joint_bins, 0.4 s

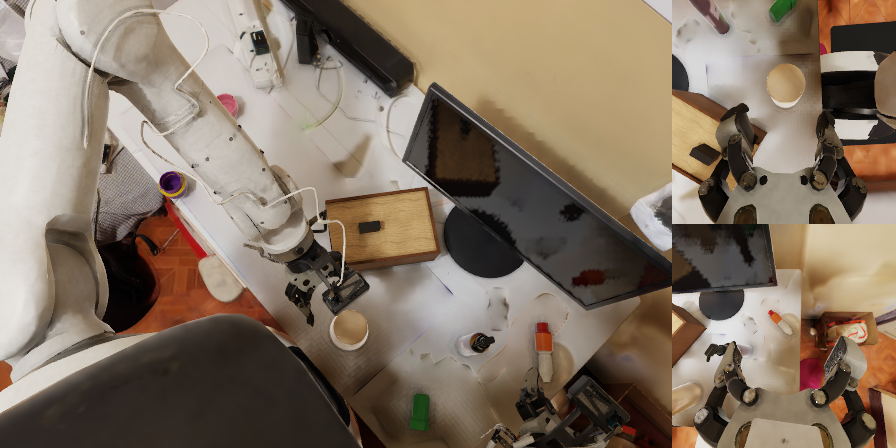R joints -89 -75 91 -126 -74 2 64, 456 -246 193, 79 12 -60, 12 -99 -3, 120. L joints 156 46 -118 -120 28 -5 2, 268 95 122, 3 -65 -76, -100 -4 0, 86. Camera 200 -2 1041, 17 22 -96, 79 -61 0

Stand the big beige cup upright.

128 128 128 128 128 128 128 255 130 136 125 130 125 128 127 180
